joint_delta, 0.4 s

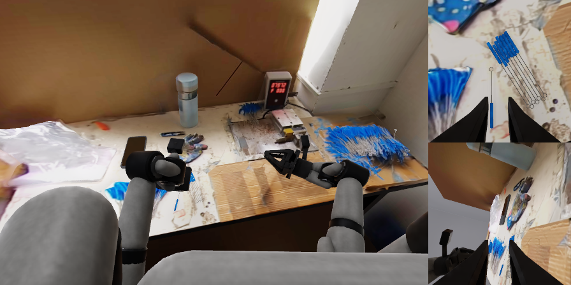R joints 9 -5 24 -101 7 72 -76, 529 -113 105, 51 86 -3, 26 -18 -95, 21. L joints 20 15 -1 -140 29 89 19, 434 173 88, 45 -7 -89, -11 -99 2, 19. Torso joints 648. Base. Camera 66 57 637, 70 1 -72, 1 -100 0

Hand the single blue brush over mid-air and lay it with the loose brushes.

R500501500500500500500501 L500500503500500500503501 B500500500
